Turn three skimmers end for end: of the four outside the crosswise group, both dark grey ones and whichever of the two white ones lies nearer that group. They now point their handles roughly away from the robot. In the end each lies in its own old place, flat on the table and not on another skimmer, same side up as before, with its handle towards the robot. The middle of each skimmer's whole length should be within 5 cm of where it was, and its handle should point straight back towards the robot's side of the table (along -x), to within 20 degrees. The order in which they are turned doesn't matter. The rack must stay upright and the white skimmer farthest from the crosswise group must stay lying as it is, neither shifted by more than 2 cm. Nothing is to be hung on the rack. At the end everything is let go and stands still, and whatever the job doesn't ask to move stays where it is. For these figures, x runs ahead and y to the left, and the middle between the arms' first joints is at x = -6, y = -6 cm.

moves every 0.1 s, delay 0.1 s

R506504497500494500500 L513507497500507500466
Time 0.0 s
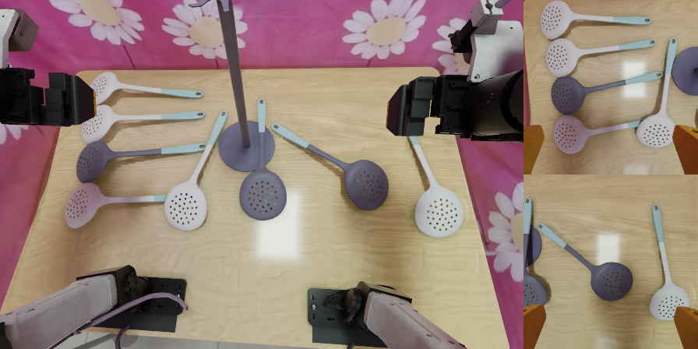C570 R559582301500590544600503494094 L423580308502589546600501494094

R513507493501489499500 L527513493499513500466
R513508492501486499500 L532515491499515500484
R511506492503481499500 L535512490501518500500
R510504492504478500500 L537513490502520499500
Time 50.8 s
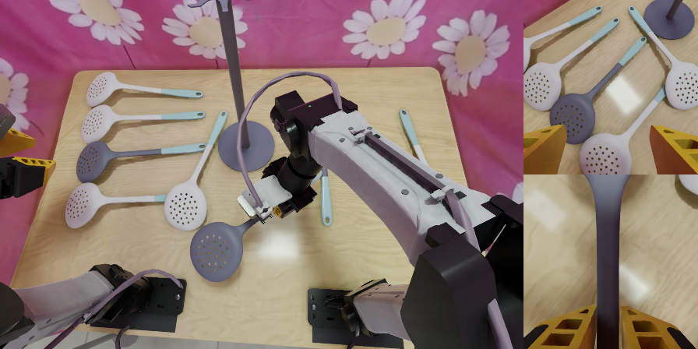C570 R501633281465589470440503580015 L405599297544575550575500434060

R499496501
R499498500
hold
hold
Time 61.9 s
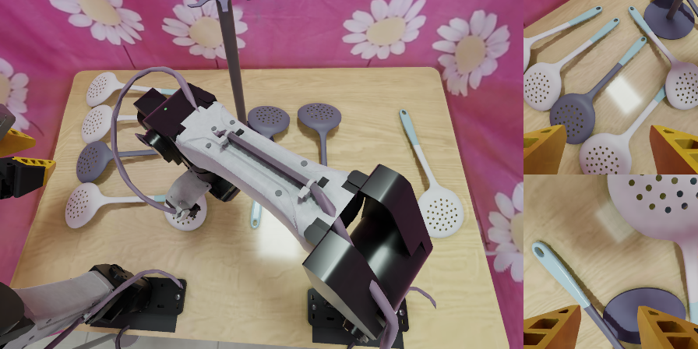C570 R474630295504600503422501562040 L405599297544575550575500434060

R471507533501480499500
R474507532502482500500
R483506523501487500500
R488508519501489500500
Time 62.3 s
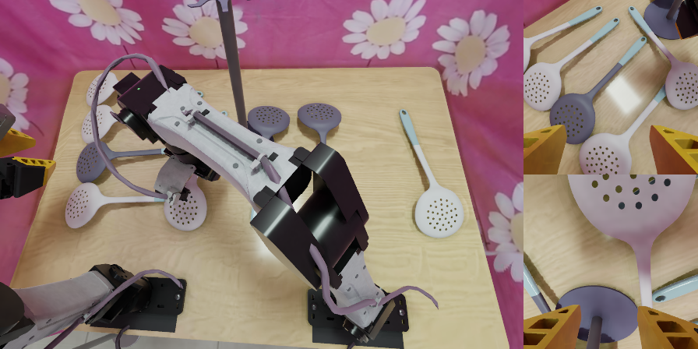C570 R465632305505600506411501545040 L405599297544575550575500434060

R491510518500491500500
R492512518500492500500
R494513516500493500500
R495510514500494501500
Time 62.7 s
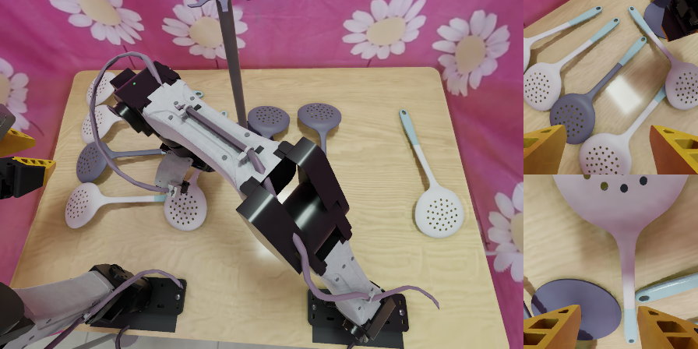C570 R464635309506600507407503537040 L405599297544575550575500434060

R495508512500495501500
R493508513500496501500
R493508513500497502500
R494509512500497501500
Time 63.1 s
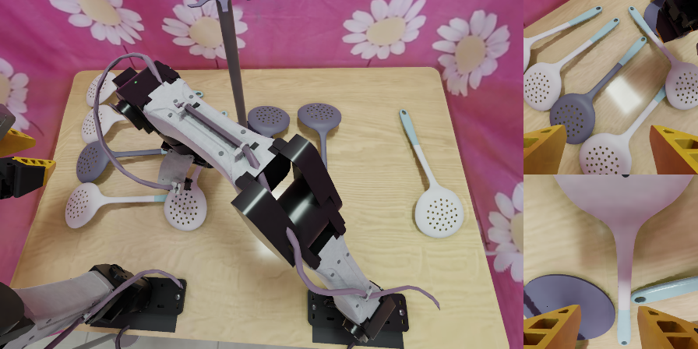C570 R463636311506600508406503533040 L405599297544575550575500434060

R495508511
R495506510
R496505507
R497504507
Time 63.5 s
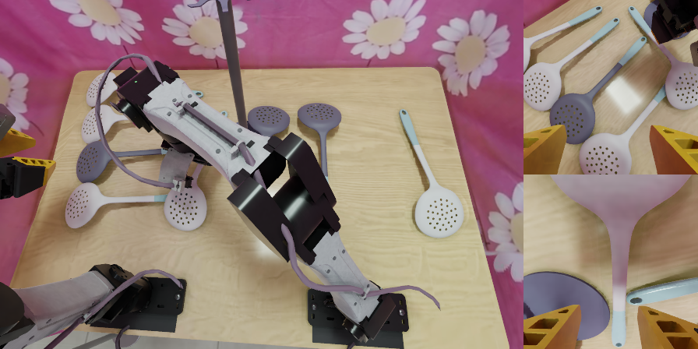C570 R462638312506599508405503531040 L405599297544575550575500434060

R497504506
R497504506
R497504506
R497503504
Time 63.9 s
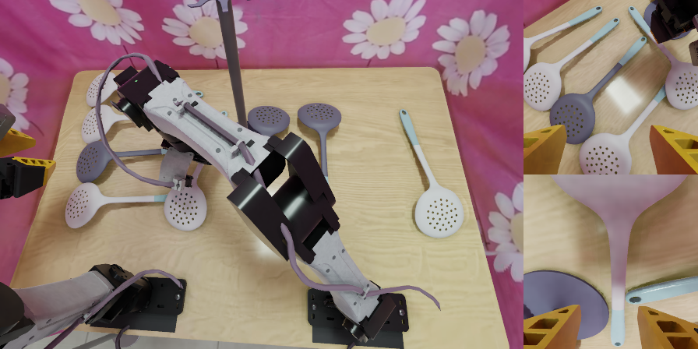C570 R462638313506599508405503532040 L405599297544575550575500434060

R497502502
R497501500
hold
hold
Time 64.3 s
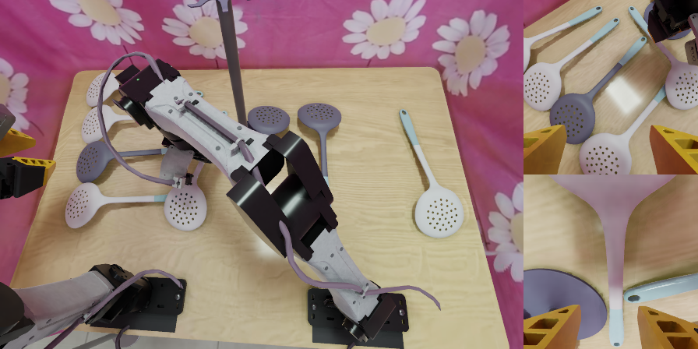C570 R462638314506599509405503532040 L405599297544575550575500434060

hold
R499509501
R499515502
R501520501
R506523498496499498500
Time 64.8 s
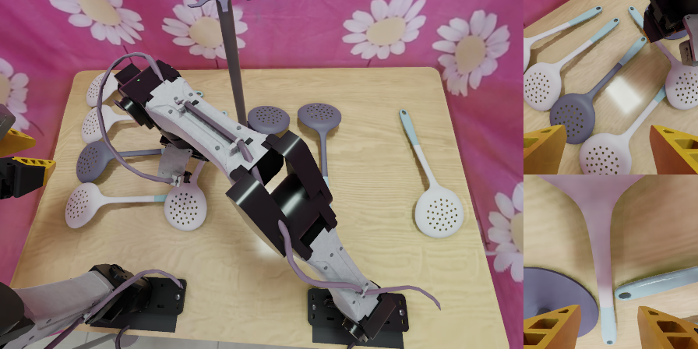C570 R460641317502599511405499532040 L405599297544575550575500434060

R507523496496499497500
R507520495496499497500
R506518495497500497500
R506517495497500498500
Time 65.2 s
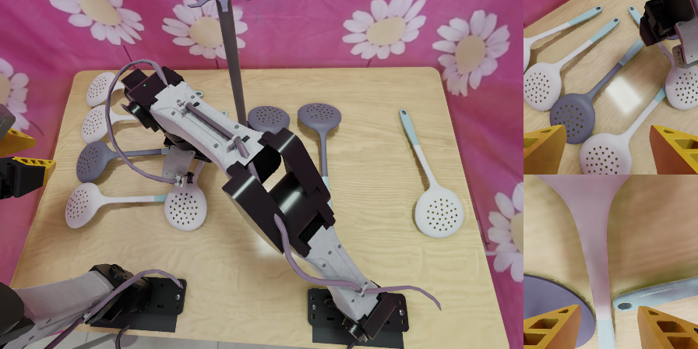C570 R460644317503599511405499531040 L405599297544575550575500434060

R507518495497500497500
R507517495497500497500
R507514494497500497500
R507511494497500497500
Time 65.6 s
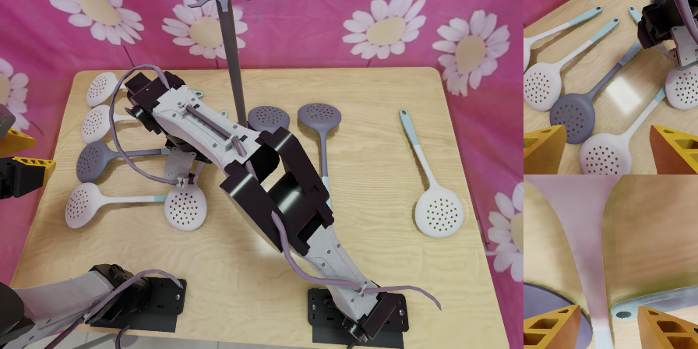C570 R460647318503599511405499531040 L405599297544575550575500434060

R507509494497500497500
R507509494497500497500
R507509494497500498500
R507508494497500498500
R505506496
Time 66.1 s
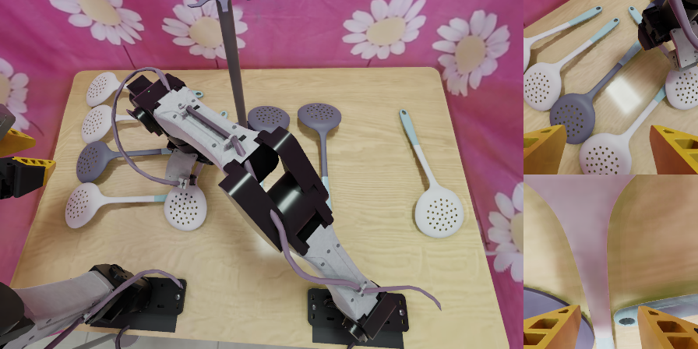C570 R461649317504600509405501531040 L405599297544575550575500434060

R502502497
R501501498
R501500498
hold
